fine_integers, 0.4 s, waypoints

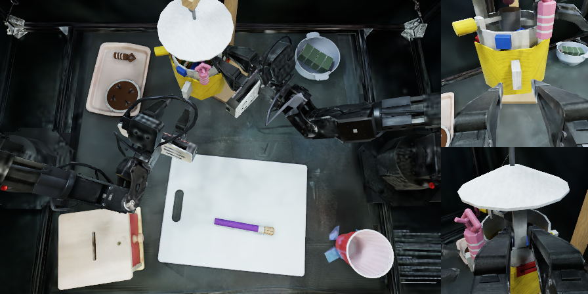R 176 -1 266, 65 76 -1, 76 -65 1, 14. L 107 79 198, 91 -39 -15, -40 -92 -2, 33. Camera -117 2 721, 24 -2 -97, -1 -100 1
17596,-85,26596,-17113,-8026,-17041,1364,10695,7892,19767,21598,-4693,18557,3319

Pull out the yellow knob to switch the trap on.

17596,-85,26596,-17144,-8058,-17002,0,8725,11907,20267,18928,-6429,18718,3396
